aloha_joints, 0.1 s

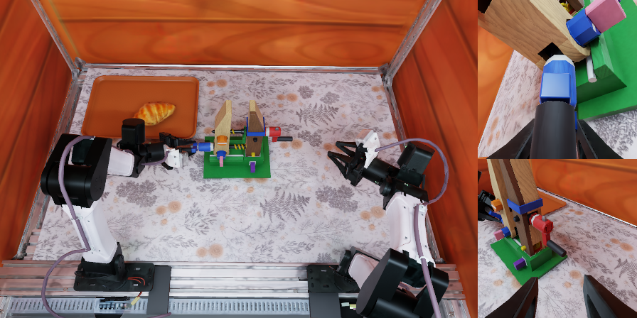R joints -23 61 33 -12 -68 -37, 288 -265 212, 65 72 -24, 75 -67 -1, 36. L joints -6 110 40 33 56 80, 374 126 68, 36 -87 -34, -72 -3 -69, 26. Camera -146 5 957, 48 -2 -88, 0 -100 3
[-0.113, 1.919, 0.706, 0.571, 0.973, 1.392, 0.28, -0.404, 1.065, 0.584, -0.210, -1.192, -0.654, 0.40]

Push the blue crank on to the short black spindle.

[-0.132, 1.923, 0.705, 0.598, 0.962, 1.370, 0.00, -0.404, 1.065, 0.584, -0.210, -1.192, -0.654, 0.41]
